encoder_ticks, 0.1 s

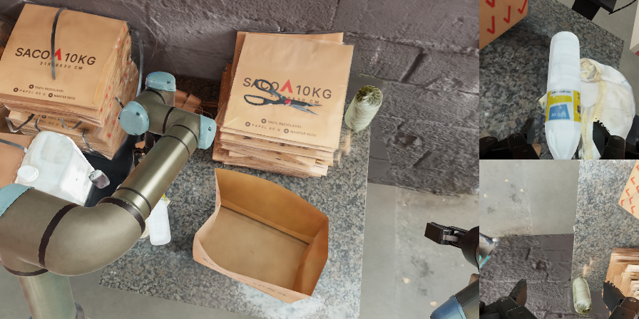R joints 45 -126 110 -95 -72 -41, 372 -369 423, 45 1 -89, 0 100 1, 87. L joints 80 -64 92 -87 -92 -35, 492 348 97, -52 6 -85, -36 89 28, 67. Camera 92 22 1254, 39 7 -92, 18 -98 0
2558,615,3304,971,1234,1587,87,2959,1320,3090,1061,1001,1651,67

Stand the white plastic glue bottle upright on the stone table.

2558,615,3304,971,1234,1587,87,2948,1366,3092,1106,997,1612,67
